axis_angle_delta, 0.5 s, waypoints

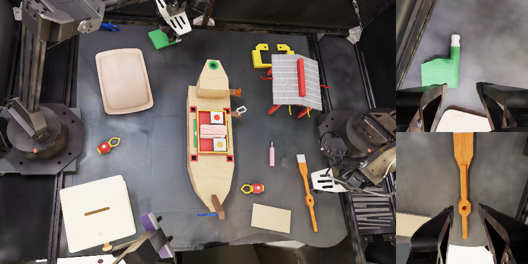R -156 -308 62, 0 0 -100, 5 -100 0, 32. L 325 129 79, 2 -3 -100, -88 -48 -1, 35. Camera -255 197 861, 31 -18 -93, -4 -98 18

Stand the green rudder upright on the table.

right position: 0.0 0.0 0.1; rotation: 0.66 0.75 -0.05 0.1; gripper: 3.3
left position: 2.7 -2.5 -5.2; rotation: -0.55 -0.16 -0.82 3.0; gripper: 3.6
